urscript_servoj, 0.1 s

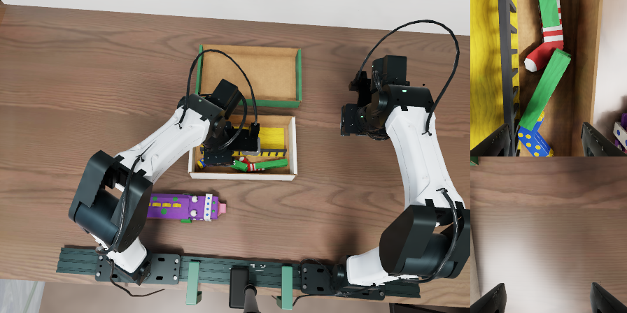R joints 0 97 80 -60 -1 -2, 360 -252 153, 24 1 -97, 3 -100 0, 56. L joints -29 104 72 -53 13 57, 285 53 90, -3 -24 -97, -100 -7 5, 49. Camera 10 23 925, 31 1 -95, 6 -100 1
servoj([0.0032, 1.6876, 1.4024, -1.0463, -0.0154, -0.0432]) # right
rq_move(99) # right
servoj([-0.5146, 1.8127, 1.2580, -0.9328, 0.2228, 0.9943]) # left
rq_move(118) # left

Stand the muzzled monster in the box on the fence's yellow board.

rq_move(97) # right
servoj([-0.4579, 1.6616, 1.1199, -0.9074, 0.2795, 1.0756]) # left
rq_move(71) # left
